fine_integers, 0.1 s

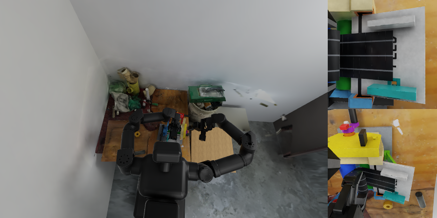R 370 -190 239, 4 62 -79, 7 78 62, 0. L 373 -65 167, -6 0 -100, 9 100 -1, 78. Camera -85 14 1424, 47 2 -88, 9 -100 2
37006,-18983,23882,1189,29509,10199,0,37287,-6486,16741,-1431,-30790,43,7760

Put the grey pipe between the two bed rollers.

36989,-18971,23884,1163,29529,10206,0,37265,-6472,17412,-1424,-30776,37,7726
